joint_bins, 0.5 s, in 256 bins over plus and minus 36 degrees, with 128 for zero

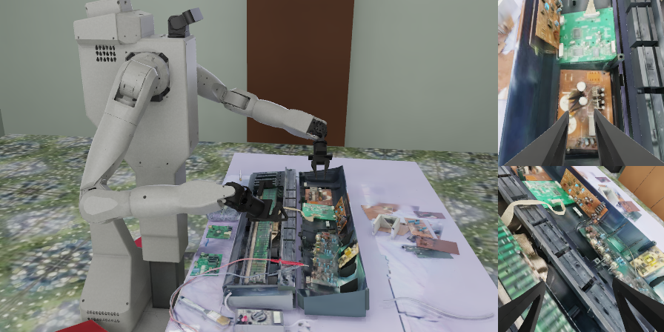R joints 20 -25 -9 116 14 -19 50, 470 -276 141, 65 49 -58, 73 -61 30, 82. L joints 43 45 -56 -76 10 11 65, 635 193 116, 3 -59 -80, -100 0 -4, 31. Camera 534 -1816 891, -10 93 -34, 99 10 0

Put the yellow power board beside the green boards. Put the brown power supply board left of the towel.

104 160 118 105 120 110 97 235 128 128 128 128 128 128 128 86
